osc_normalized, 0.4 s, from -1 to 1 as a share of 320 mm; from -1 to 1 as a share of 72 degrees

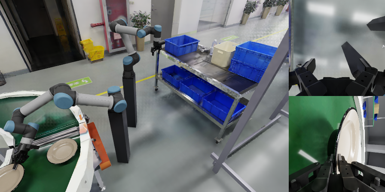R -527 -967 103, -6 -87 -49, -5 -49 87, 8. L 331 296 409, -2 -1 -100, -66 -75 2, 85. Camera 409 -1406 1165, -10 77 -62, 99 12 0

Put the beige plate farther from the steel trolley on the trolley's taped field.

[-0.001, 0.000, -0.001, 0.000, 0.000, 0.000, 1.00, 0.000, 0.000, 0.000, 0.000, 0.000, 0.000, -1.00]
